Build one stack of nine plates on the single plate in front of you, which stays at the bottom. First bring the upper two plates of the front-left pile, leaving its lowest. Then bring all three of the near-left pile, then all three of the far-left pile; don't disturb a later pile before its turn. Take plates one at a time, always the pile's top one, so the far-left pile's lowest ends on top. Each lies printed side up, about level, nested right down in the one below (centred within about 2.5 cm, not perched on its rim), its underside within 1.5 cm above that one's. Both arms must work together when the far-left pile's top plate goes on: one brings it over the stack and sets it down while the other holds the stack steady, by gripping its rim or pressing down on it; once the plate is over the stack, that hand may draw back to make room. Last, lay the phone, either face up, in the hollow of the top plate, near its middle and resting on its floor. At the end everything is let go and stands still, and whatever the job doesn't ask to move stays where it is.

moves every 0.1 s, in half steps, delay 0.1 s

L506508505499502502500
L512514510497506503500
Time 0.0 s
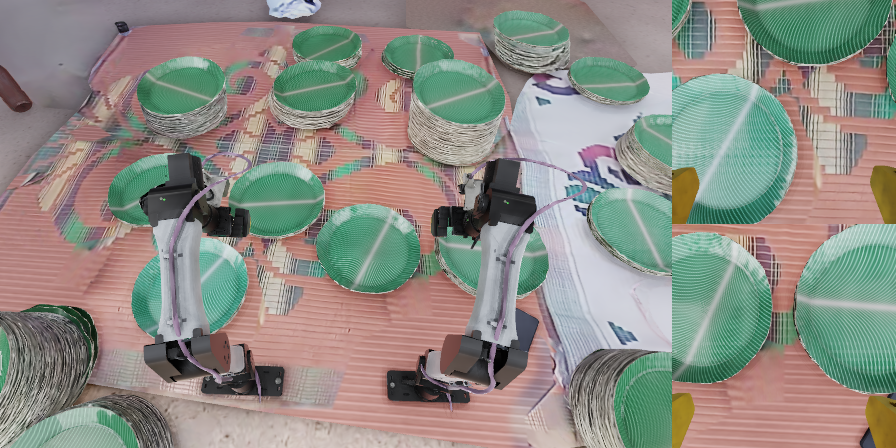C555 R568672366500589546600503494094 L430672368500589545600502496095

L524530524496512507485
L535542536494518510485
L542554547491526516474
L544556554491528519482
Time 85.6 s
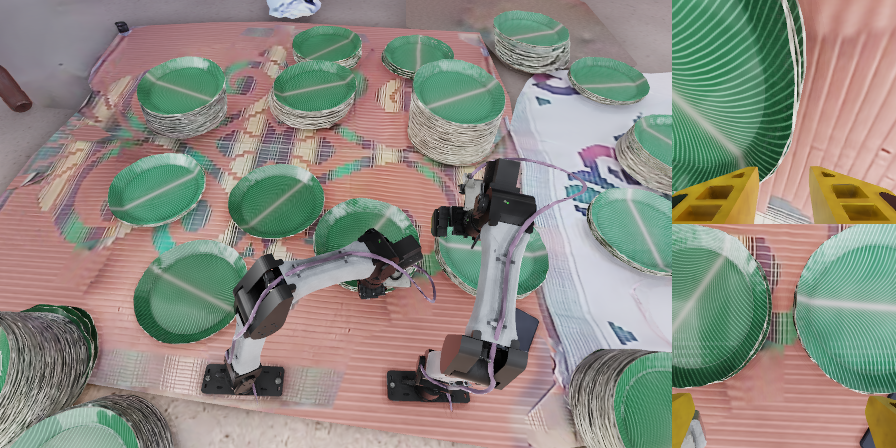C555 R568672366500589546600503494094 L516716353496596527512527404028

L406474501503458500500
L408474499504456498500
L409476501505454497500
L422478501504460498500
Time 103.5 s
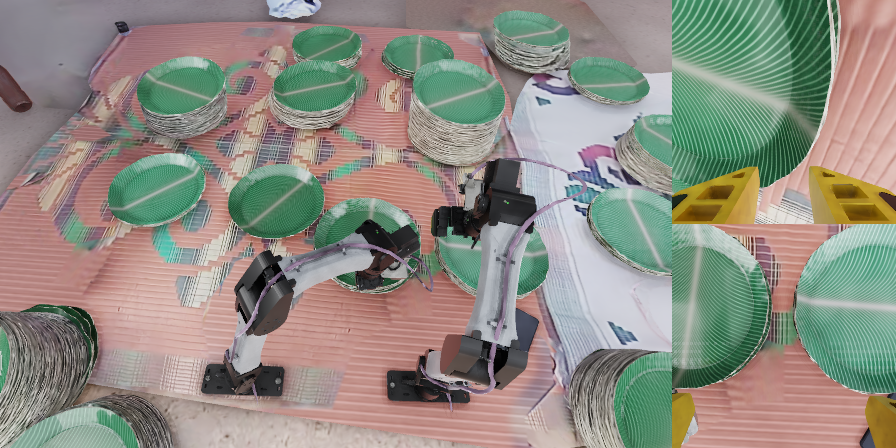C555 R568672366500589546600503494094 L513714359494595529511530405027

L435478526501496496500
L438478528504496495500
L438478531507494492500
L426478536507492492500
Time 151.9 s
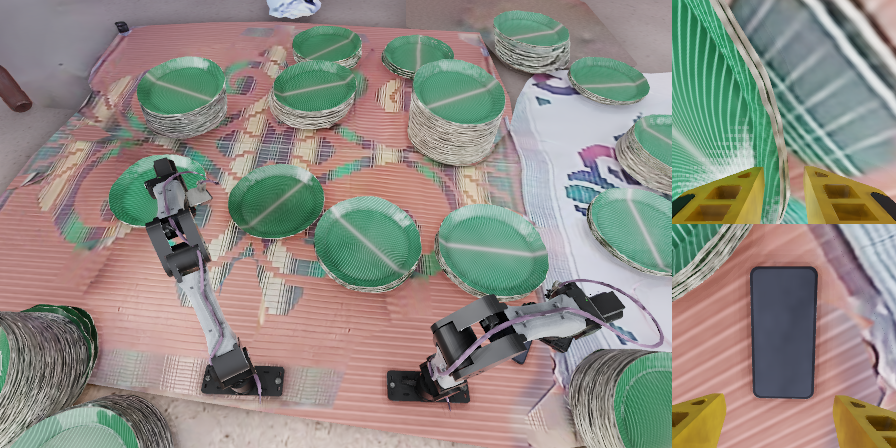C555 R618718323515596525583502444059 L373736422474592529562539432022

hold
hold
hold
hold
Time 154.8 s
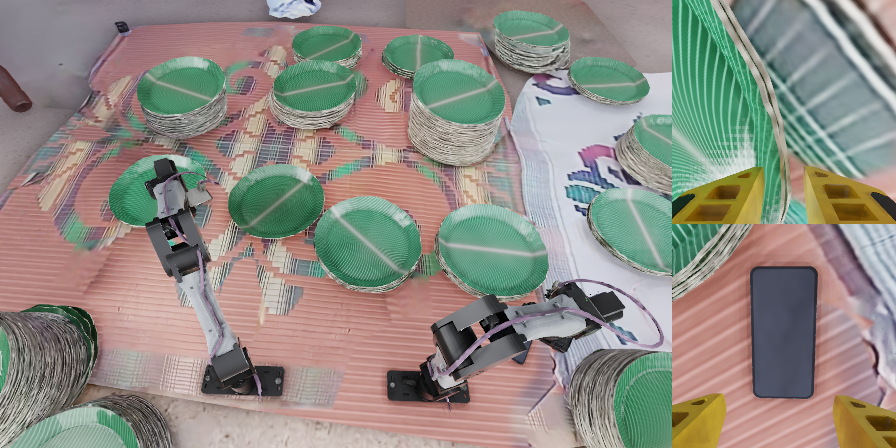C555 R618718323515596525583502444059 L373737422474592529562539432022

hold
hold
hold
hold
L502496501
L500494500
L501494498
L501496498
L501496498
L501496498
L501496498
L501496498
hold
L501496498
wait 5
L500496500
L498494499
L498494499
L500494500
L502494501
L500494500
L500494500
L500494500
L500494500
L500494500
L500494500
L500494500
L500494500
L500496500
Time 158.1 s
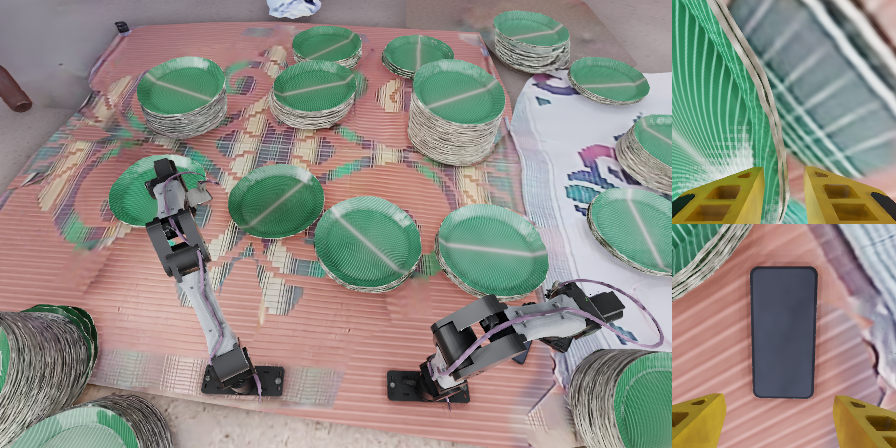C555 R618718323515596525583502444059 L373736422474592528562539432022

hold
hold
hold
hold
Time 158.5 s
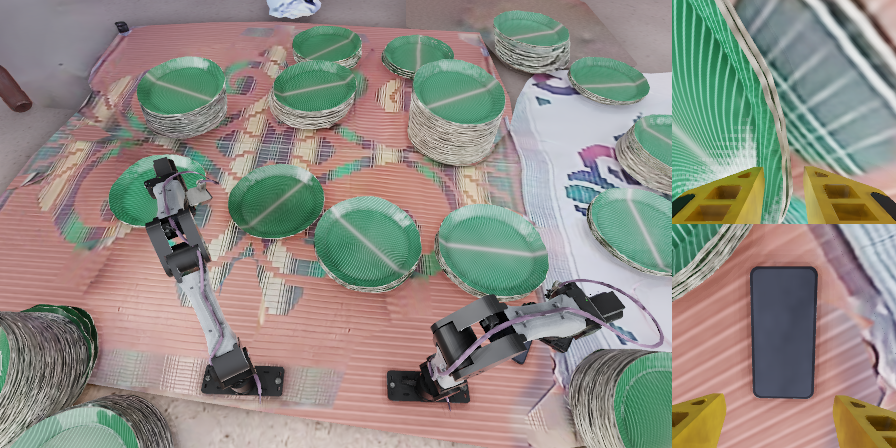C555 R618718323515596525583502444059 L373736422474592529562539432022

L503494497
L504488495
L507482492
L511480491
L508492494
L504510495
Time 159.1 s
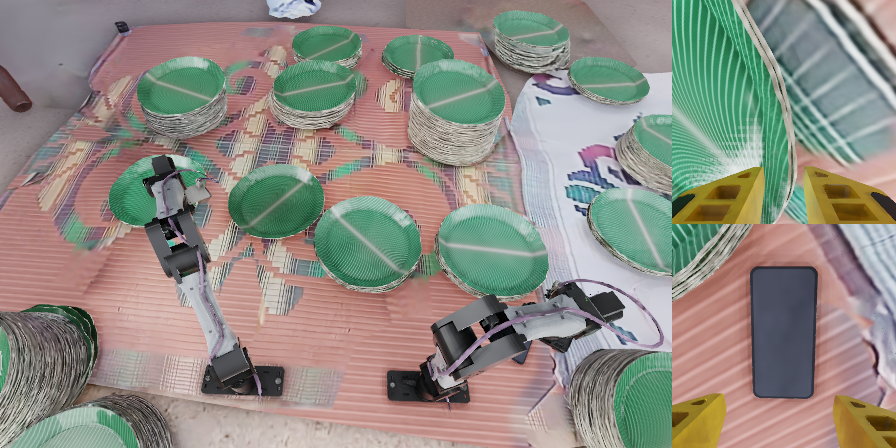C555 R618718323515596525583502444059 L373731422473591530562541433022

L501524498
L501530498
L500532500
L500534500
L499536502
L499538502
L497540503
L497540503
L497540503
L497540503
L500540503
L500540503
L500540503
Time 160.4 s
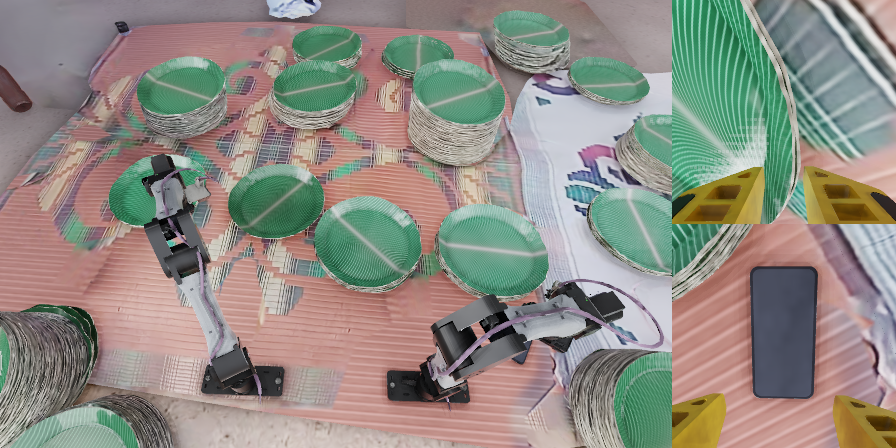C555 R618718323515596525583502444059 L373731422473591531562541433022

L499540502
L500536500
L500520497
hold
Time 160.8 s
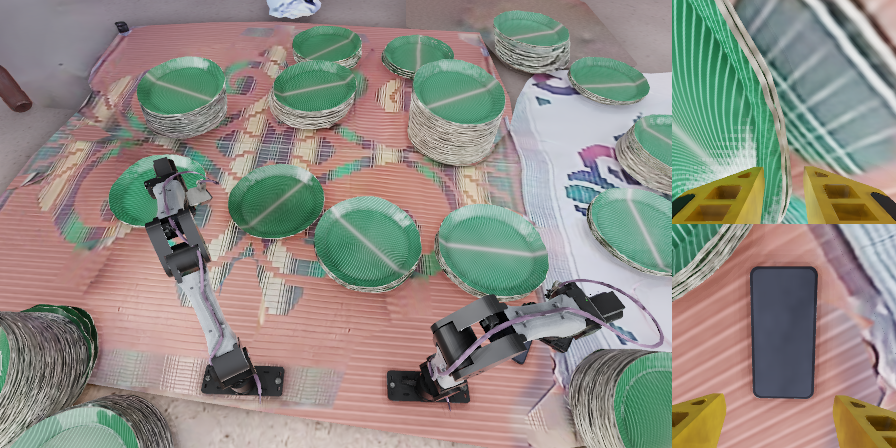C555 R618718323515596525583502444059 L373737422474592528562539432022

L499494502
L500494500
L500496500
L500496500
L500496500
L500496500
L500496500
L500496500
L500496500
L500496497
L501496496497500500500
L501496496
L500496497
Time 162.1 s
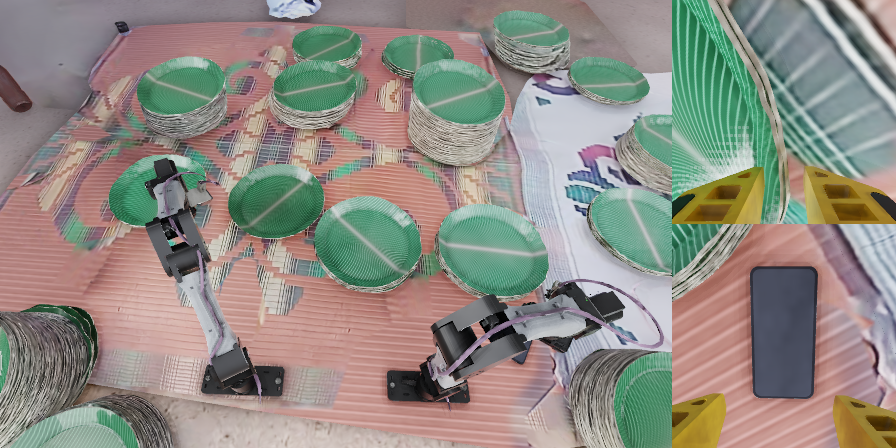C555 R618718323515596525583502444059 L373737422474592529562539432022

L500494500
L500494500
L499494502
hold
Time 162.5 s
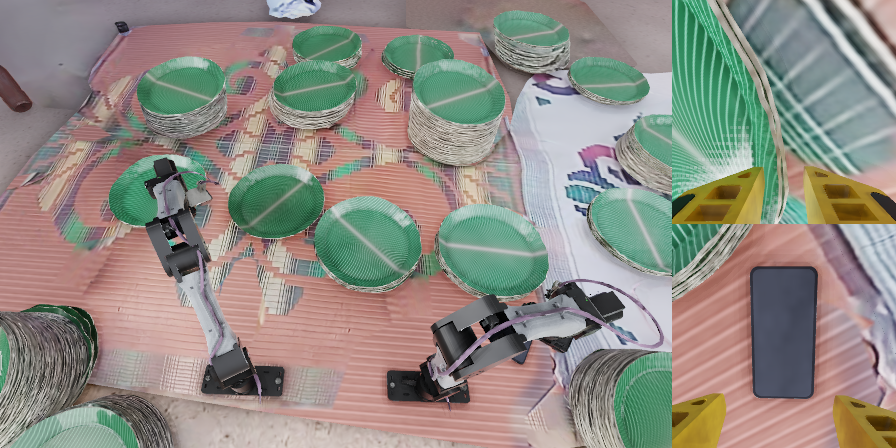C555 R618718323515596525583502444059 L373736422474592528562538432022

hold
hold
hold
L500504500
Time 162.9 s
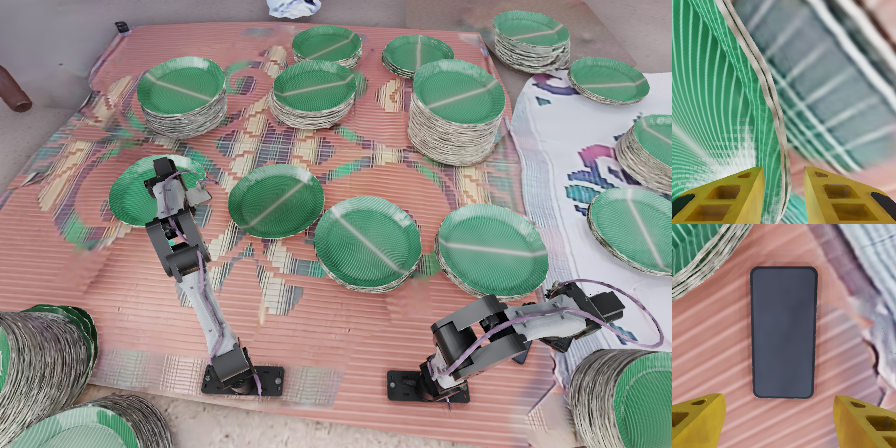C555 R618718323515596525583502444059 L373735422473592528562538432022

L502504501500502500478
L502504501500500500478
L502504501500500500494
L503504500
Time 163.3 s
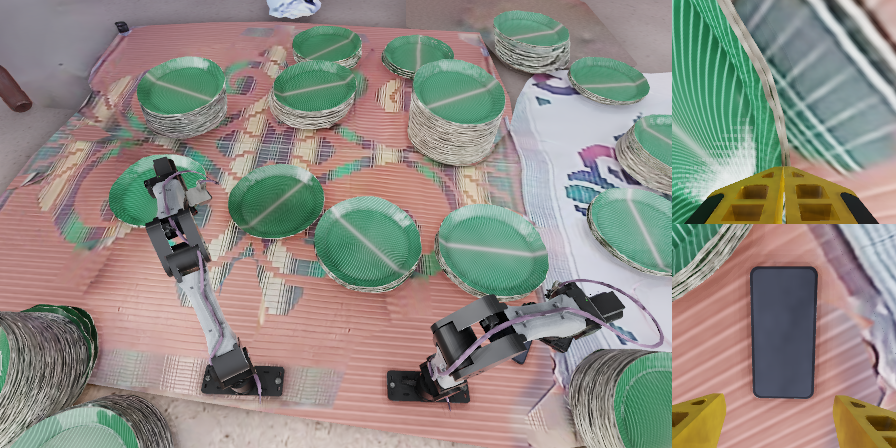C555 R618718323515596525583502444059 L373735422473592528562538432000

hold
L502504501
L500504500
hold
L501504498
hold
L501504498
L501504498
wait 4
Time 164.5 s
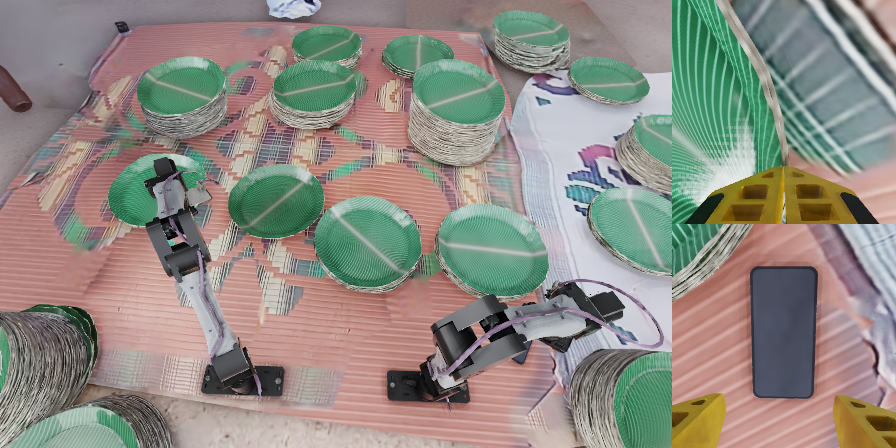C555 R618718323515596525583502444059 L373736422473592528562538432000

hold
hold
L500500500500500500522
L500500500500500500522
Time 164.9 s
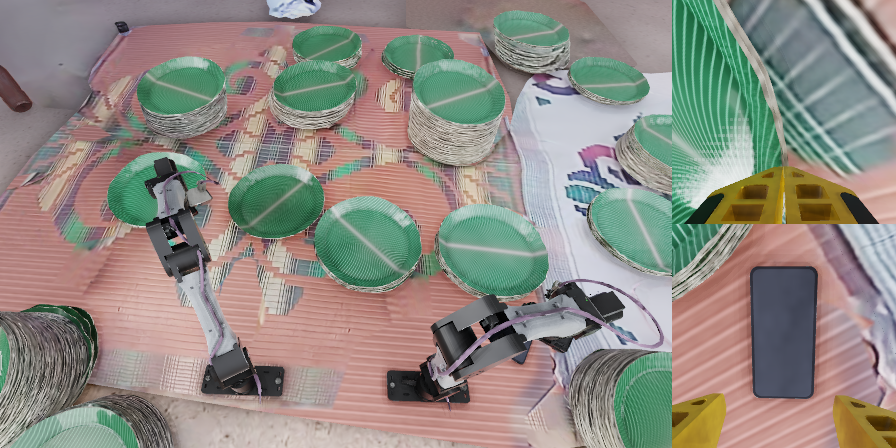C555 R618718323515596525583502444059 L373736422473592528562538432007

L499500502503500500515
L497496503
L497494503
L498490506
